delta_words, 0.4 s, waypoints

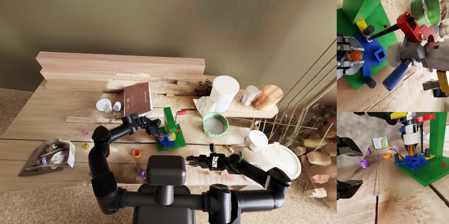R 162 1166 392, -87 46 16, 42 87 -25, 51. L -31 1207 593, 66 72 -24, -33 -1 -94, 20. Camera 1276, 2 83 56, 100 -2 0

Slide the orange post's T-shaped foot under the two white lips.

R right 27 down 2 near 6 tipaway 5 ccw 7 tipright 5 open 1 L left 8 up 9 away 2 tipaway 0 open 14
